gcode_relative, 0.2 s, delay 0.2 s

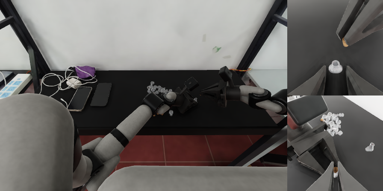R 498 -186 72, 43 80 -41, 88 -47 0, 6. L 504 -163 11, 30 -85 -44, -94 -33 0, 30. Base. Camera 64 62 499, 70 1 -72, 1 -100 0

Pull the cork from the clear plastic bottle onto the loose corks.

T1 G91 G1 X0.0 Y0.0 Z0.0 A0.0 B0.0 C0.0 S1.6
T2 G91 G1 X-3.0 Y19.8 Z13.7 A0.0 B0.0 C0.4 S30.4
